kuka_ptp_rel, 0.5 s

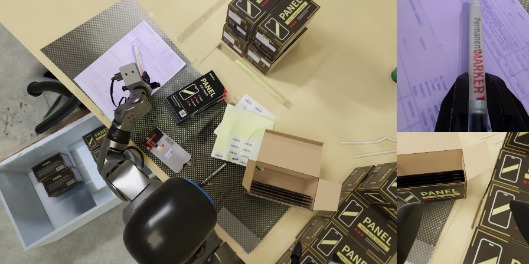R joints 46 -62 -104 -35 74 78 51, 158 -280 202, 74 30 -60, 34 -94 -4, 82. L joints -1 31 32 -15 -71 35 52, 244 384 17, 55 59 -59, 81 -54 22, 14. Camera 80 7 916, 15 13 -98, 65 -76 0

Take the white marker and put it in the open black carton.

L: PTP_REL {A1 0.27, A2 3.10, A3 3.12, A4 -9.39, A5 -6.87, A6 5.71, A7 6.76}
L: GRIP(0.0)
